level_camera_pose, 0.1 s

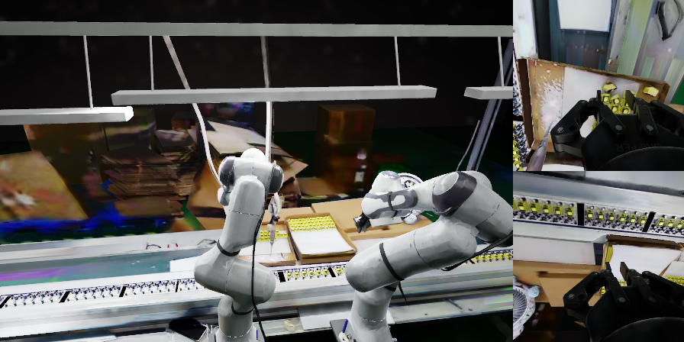R 491 790 1121, -8 95 29, -97 -1 -24, 24. L -70 912 1283, 0 100 -2, -26 2 97, 50. Camera 1124, 0 40 92, 100 0 0
R623697530492595529403499476024 L483728571500600498474502597050

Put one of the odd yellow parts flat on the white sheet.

R644693533495596527402500483024 L483727570500600499473501596050
